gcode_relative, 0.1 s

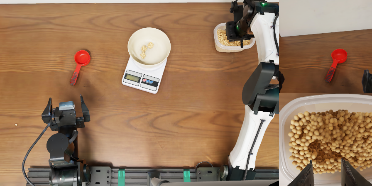R 529 -317 100, 27 -5 -96, 6 -100 7, 28. L 238 289 177, 98 18 -13, 15 -97 -17, 90. Camera 22 43 905, 32 1 -95, 1 -100 -1

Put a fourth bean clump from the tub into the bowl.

T1 G91 G1 X1.1 Y-0.4 Z-3.0 A0.0 B0.0 C0.0 S28.7
